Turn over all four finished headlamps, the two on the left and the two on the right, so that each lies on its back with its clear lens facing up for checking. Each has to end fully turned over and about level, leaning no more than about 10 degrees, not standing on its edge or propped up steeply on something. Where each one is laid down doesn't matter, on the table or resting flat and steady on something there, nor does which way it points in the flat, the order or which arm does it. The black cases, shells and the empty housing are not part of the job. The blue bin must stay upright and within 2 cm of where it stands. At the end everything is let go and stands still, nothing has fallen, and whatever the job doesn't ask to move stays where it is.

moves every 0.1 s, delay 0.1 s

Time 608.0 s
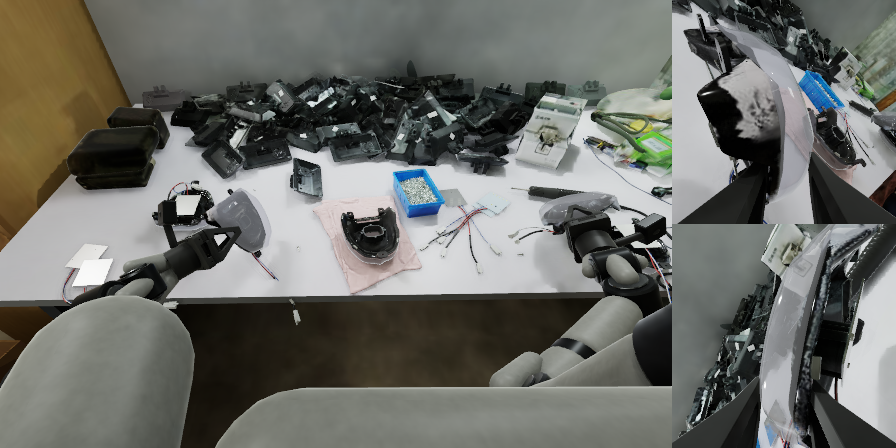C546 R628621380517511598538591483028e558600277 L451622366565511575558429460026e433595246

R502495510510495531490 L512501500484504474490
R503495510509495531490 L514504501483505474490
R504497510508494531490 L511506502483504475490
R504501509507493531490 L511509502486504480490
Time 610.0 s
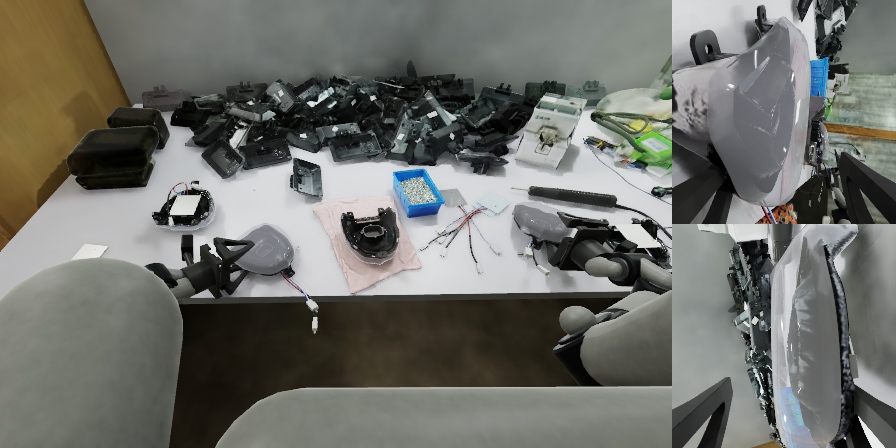C546 R626637383493528596495596472066e575588287 L456640365569527567522404517066e438596260

R496513498492496493500 L499506502494499502500
R498510496494497494500 L497503499497499501500
R501510492495498496500 L495501495499500500500
R502506486496499498500 L491499491
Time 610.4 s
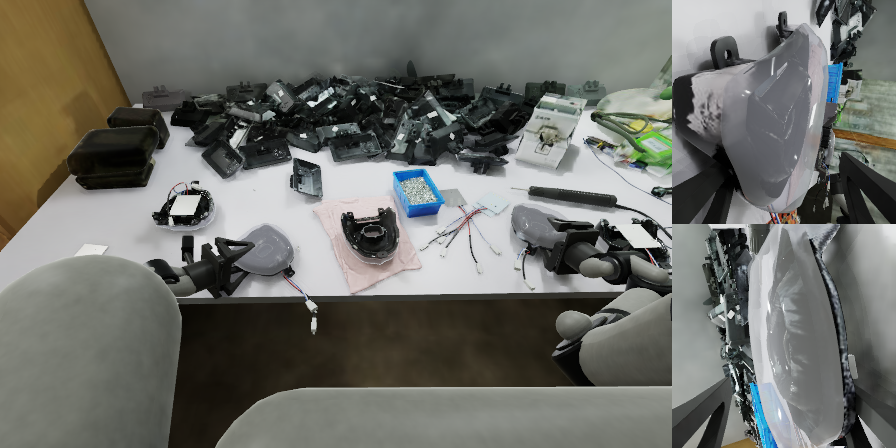C546 R624641382492534594501594466066e574590285 L454642366567532567523405522066e438596260

R502503481497499498500 L490499487
R502497478 L486496484
R498497476 L487491484
R498499485 L493493489
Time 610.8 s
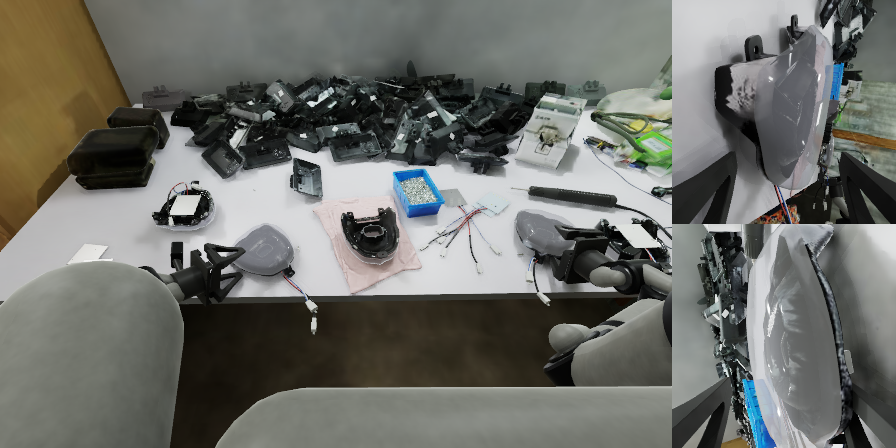C546 R626640374492536593504593464066e572592283 L449641361567531568522405522066e437596258

R499500495 L499498494
L502500497
L502499498
L502499499
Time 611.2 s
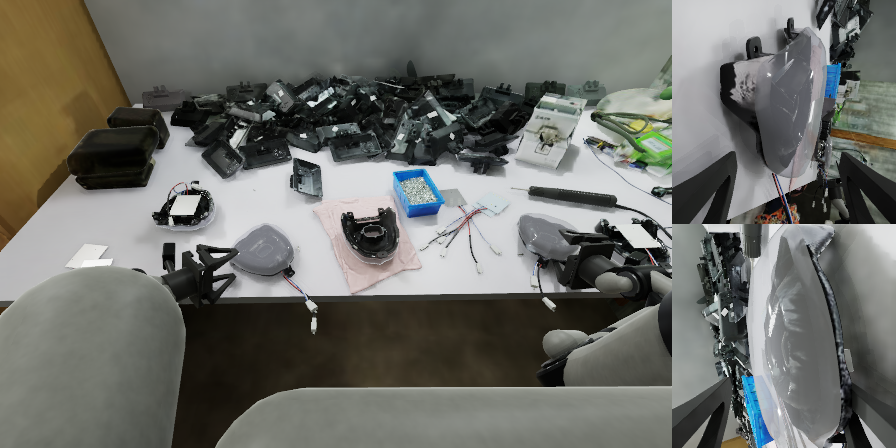C546 R626640373492536593504593464066e571594282 L448641360566532568523405522066e436596256

L502499499
L502498499
L502498498
L502499498
L502499498
L502499499
L502499499
L502499498
L502498498
L502498499
L502499499
L502499498
L502498498
L502498499
L503499498
L502499498
L502499499
L502499498
L502499499
L502499499
R500501501497500500500 L502498499
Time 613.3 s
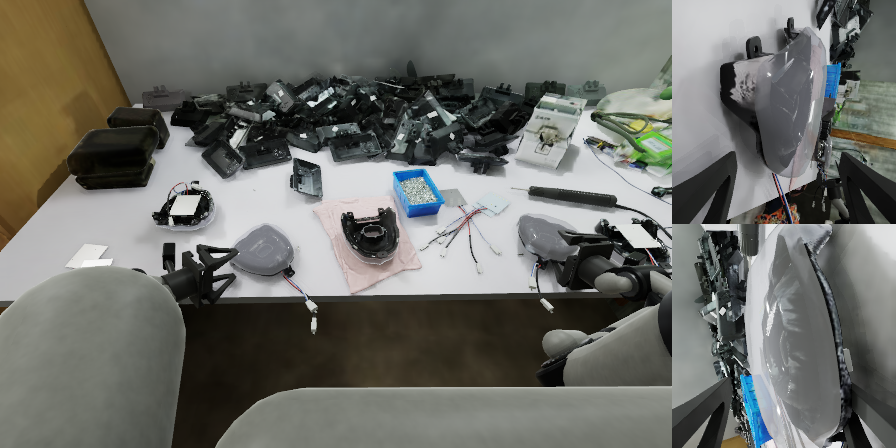C546 R625640372492537593504593463066e571593283 L448641360566532568523405522066e436596256

R500502502494500500500 L502498498
R500500504494500499507 L502499498
R500498505494500499507 L502499499
R500500503494500499508 L502499499
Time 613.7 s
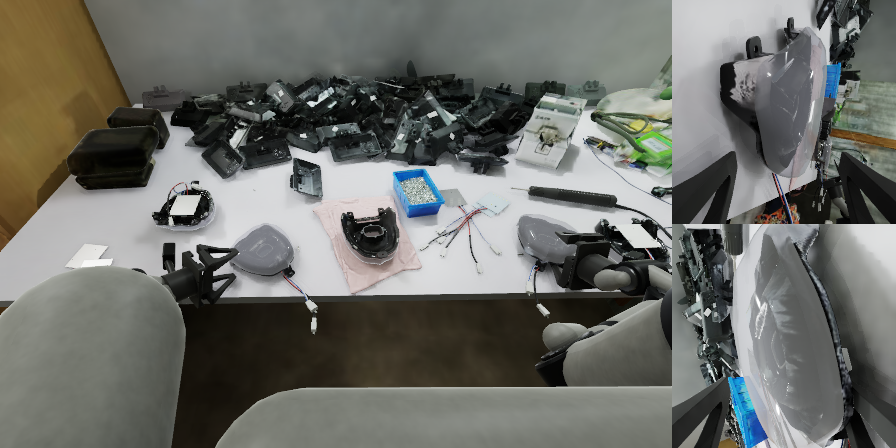C546 R625642373492546588505589454072e570592284 L448641360566532568523405522066e436596256

R501500503494500500505 L502498499
R502498496497501500500e497492508 L502498499
R503497489e493496504 L502499498
R502496493 L502499498
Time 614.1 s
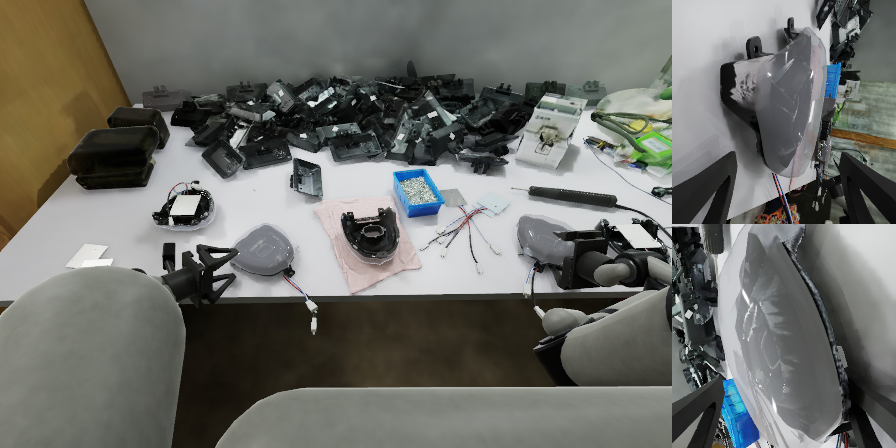C546 R626642371493552585505586449076e570590287 L448641360566532568523405522066e436596256

R500498495 L502499498
R501499492 L502499498
R502500489 L502499499
R501500493 L501499499
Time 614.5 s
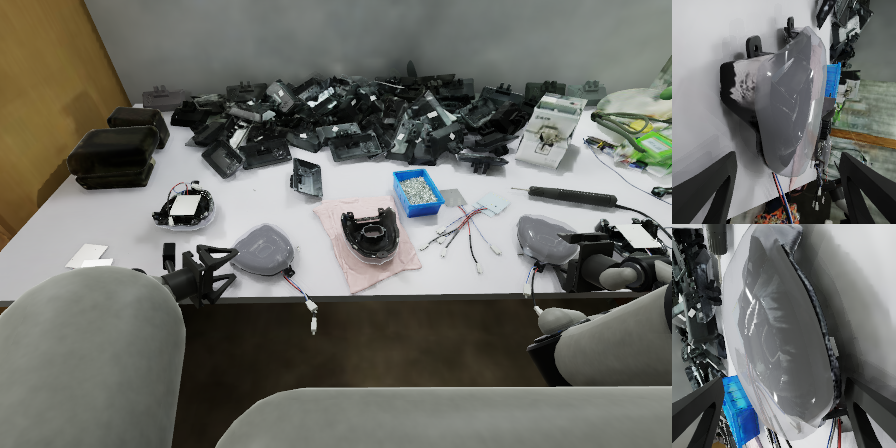C546 R626642368492552585505586449076e568590286 L448641359567532567523405522066e436596256

R500499495
R501496494
R502495492
R502496492e496497503
